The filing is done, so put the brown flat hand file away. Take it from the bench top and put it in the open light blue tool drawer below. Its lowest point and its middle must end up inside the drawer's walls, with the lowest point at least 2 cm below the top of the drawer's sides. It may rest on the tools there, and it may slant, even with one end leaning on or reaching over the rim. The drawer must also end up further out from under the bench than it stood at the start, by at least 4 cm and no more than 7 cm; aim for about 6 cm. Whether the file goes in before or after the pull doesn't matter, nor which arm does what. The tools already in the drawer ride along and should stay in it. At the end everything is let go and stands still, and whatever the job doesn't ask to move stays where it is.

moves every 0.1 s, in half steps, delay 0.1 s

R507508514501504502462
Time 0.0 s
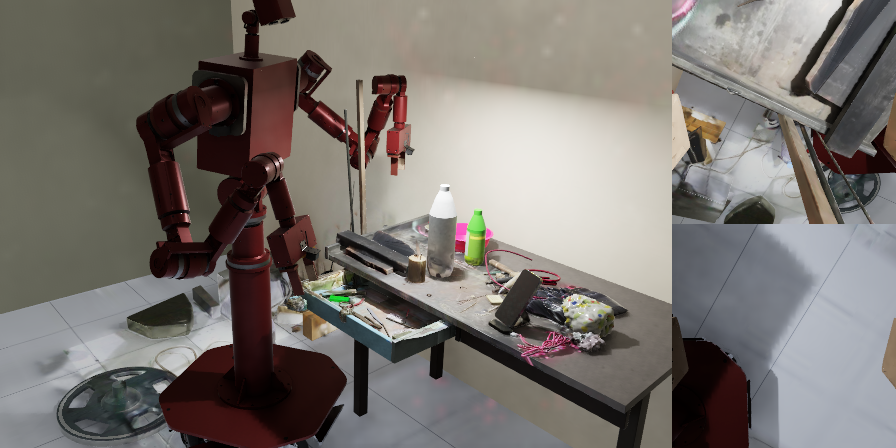C520 R484665591525596490464499407074e422652599 L554650787499600498463497407075e531633825

R518518531502506504462
R527526549504508503486
R529530559504512504500
R535538572505514506500
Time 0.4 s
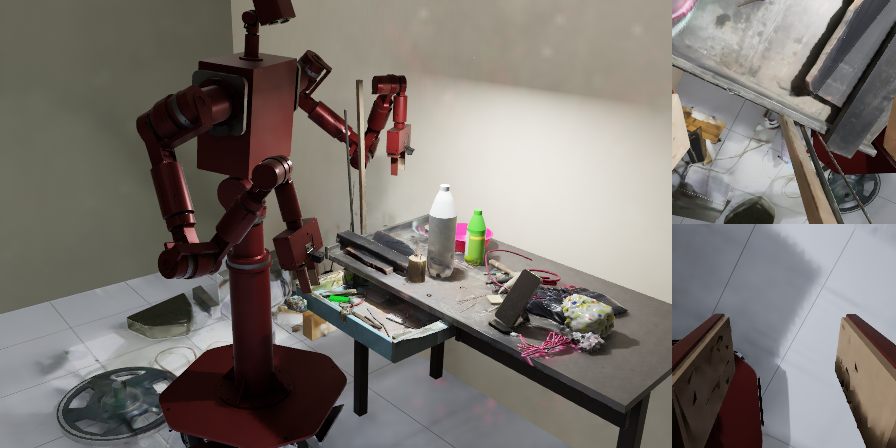C520 R488670599521597490457500410036e426653606 L554650787499600498463497407075e531633825

R543546583505516506500
R547550595506518508500
R549552600507520510500e538502573
R549554600507520510500e537496571
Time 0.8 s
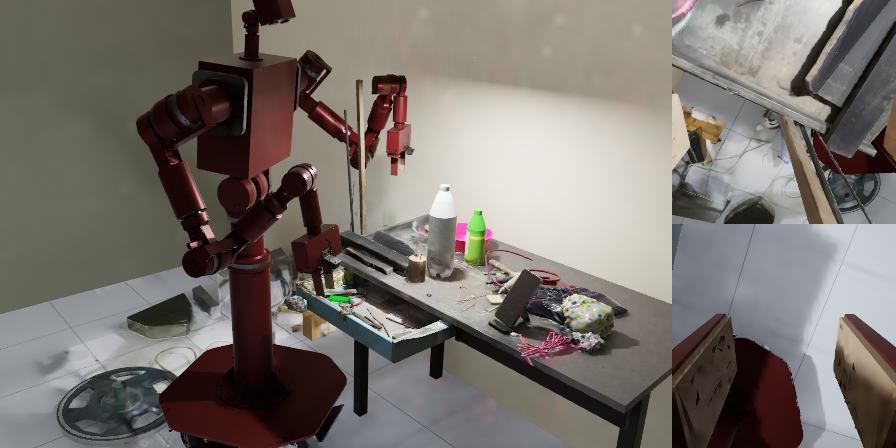C520 R497681618512599493443501418036e433655620 L554650787499600498463497407075e531633825

R551554600506520508500
R552556601506520508500
R549556599506520508500
R547564595506520508500
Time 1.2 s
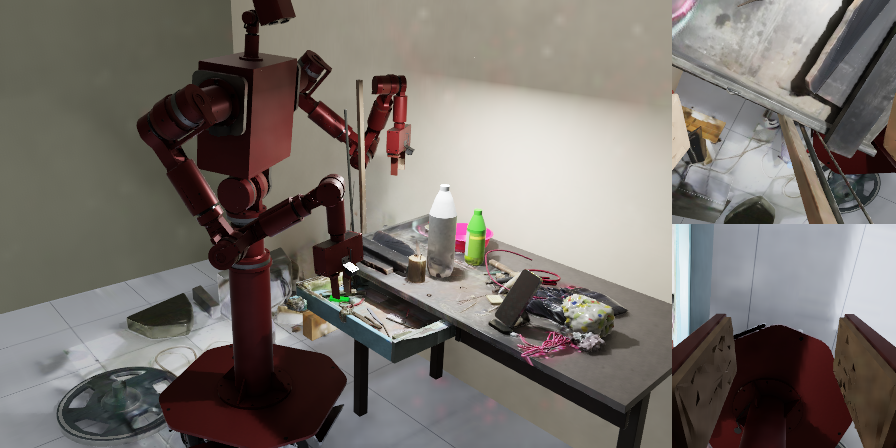C520 R507694639504600497429500429036e440653635 L554650787499600498463497407075e531633825

R545568587506518508500
R537566571505514506500
R531564554504512504500e527484514
R521560539502506504500e520492499
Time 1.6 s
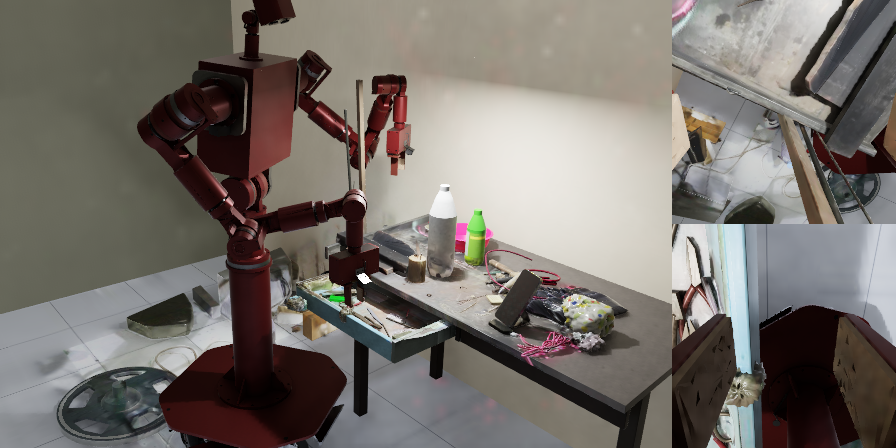C520 R515710654498600501420499440035e446649645 L554650787499600498463497407075e531633825

R515552522
R511536513
R506526508
R504514504
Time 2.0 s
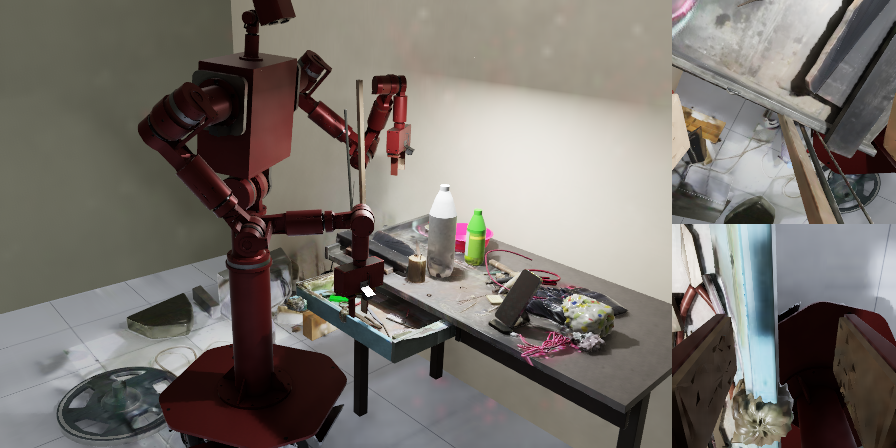C520 R517718657497600501420498440035e448648644 L554650787499600498463497407075e531633825

R504502503e502502490
R505498502e502502490
R504498500
hold
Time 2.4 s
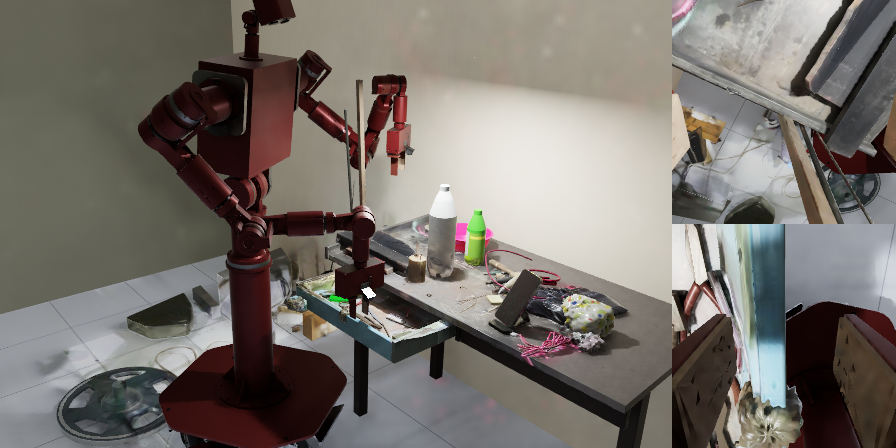C520 R517719658498600501420499440035e449648644 L554650787499600498463497407075e531633825

hold
hold
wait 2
R505516502
R509530505499498498500
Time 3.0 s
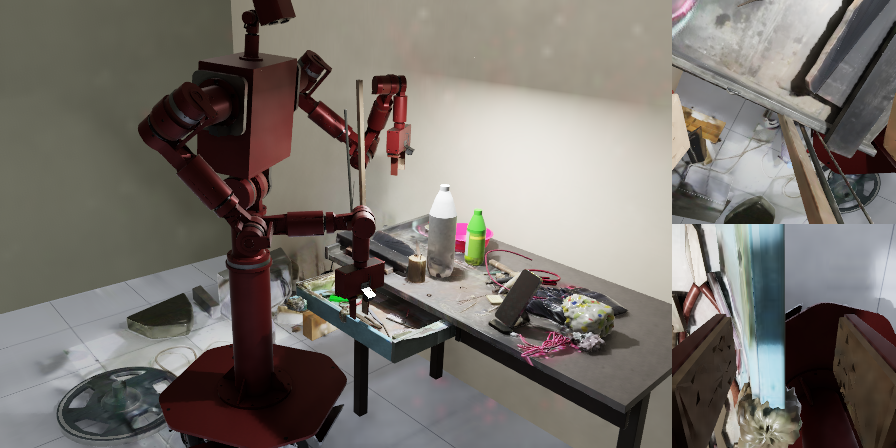C520 R518720658498600501421499439035e449648644 L554650787499600498463497407075e531633825

R507542505
R508550507
R506540504
R503528501e505502487
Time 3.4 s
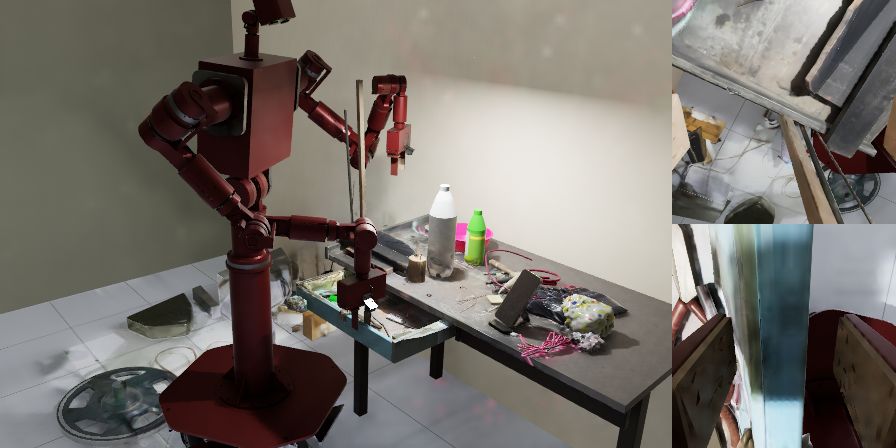C520 R519729659498600500421499439035e450647644 L554650787499600498463497407075e531633825

R500514500e500504487
hold
hold
hold
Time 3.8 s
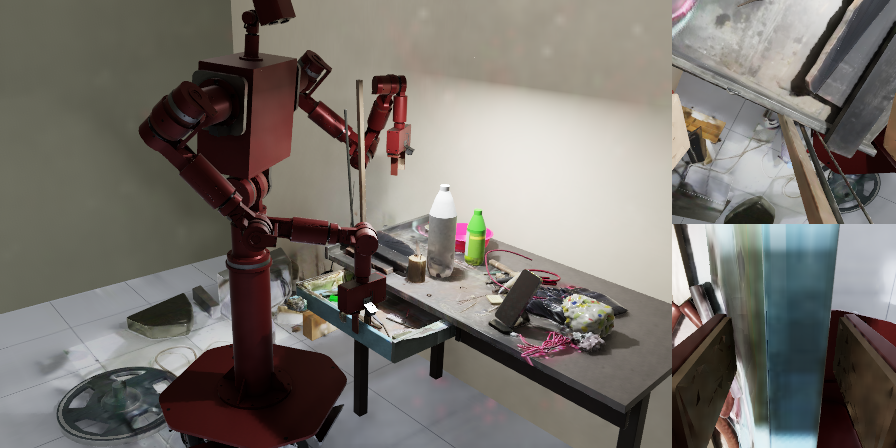C520 R519731660498600501421499438035e451647643 L554650787499600498463497407075e531633825

hold
R500500500501500497464
R500500500499500498464
R500500500500500500485
R501500502500500500485
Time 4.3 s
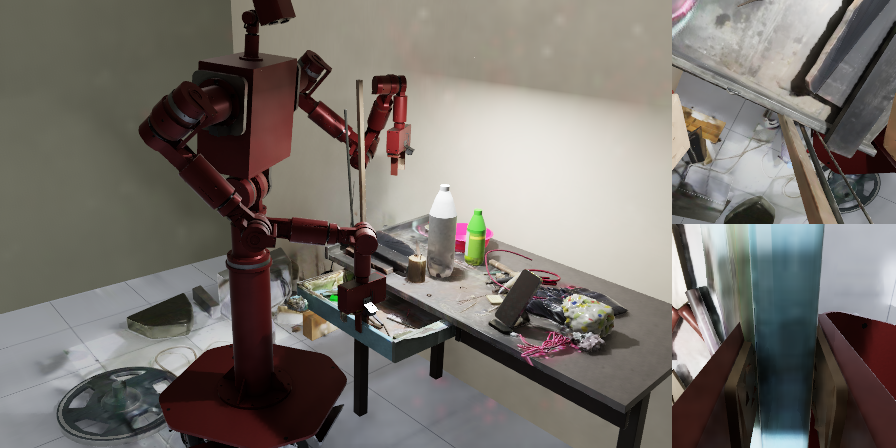C520 R519731659499600500421500439015e451647643 L554650787499600498463497407075e531633825

R500500500500500500485
R496500496
R488500490
R479500484
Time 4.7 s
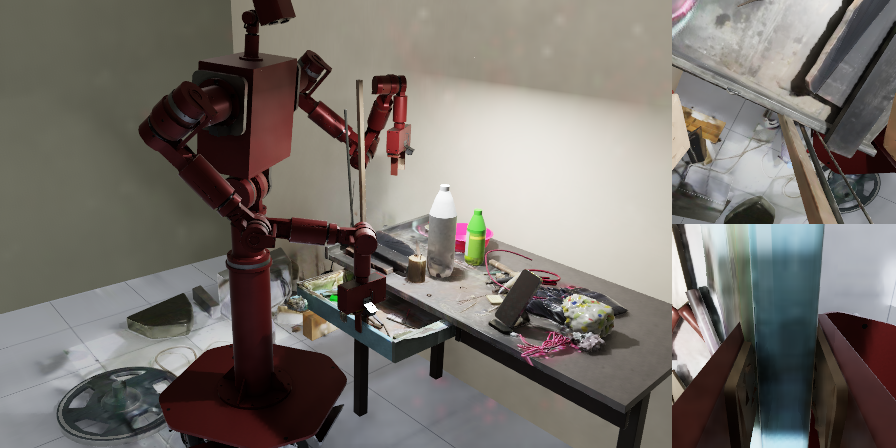C520 R518731659500600500421500439015e449648642 L554650787499600498463497407075e531633825

R472500480
R469502477
R468502476
R469500477e469518473
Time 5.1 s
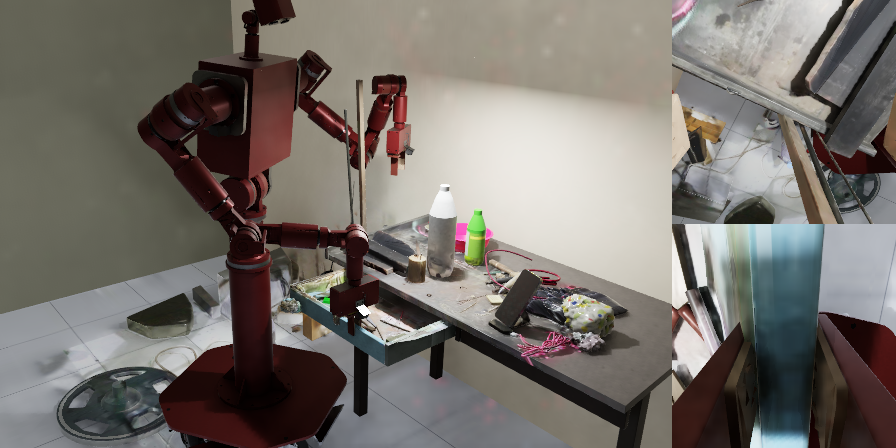C520 R512731654500600500421500439015e443651639 L554650787499600498463497407075e531633825

R472500480e472516474
R480502483
R486502489
R493500495
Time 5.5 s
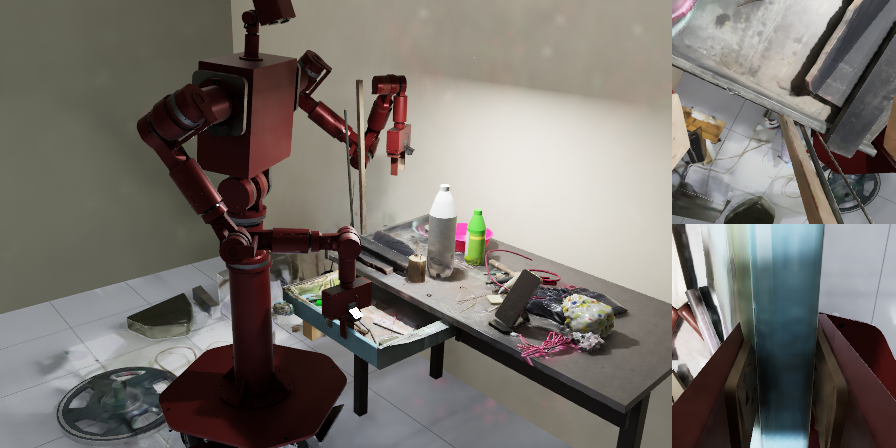C520 R508731651500600500421500439015e439654636 L554650787499600498463497407075e531633825

R496500497
hold
hold
R500500500500500500521
R500500500500500500521
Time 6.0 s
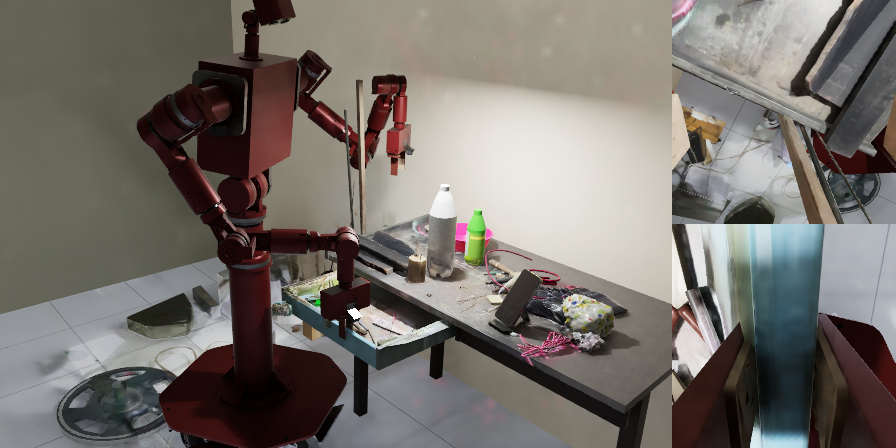C520 R508731651500600500421500439026e438654635 L554650787499600498463497407075e531633825

R500500500500500500509
hold
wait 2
R498478501
R500454500
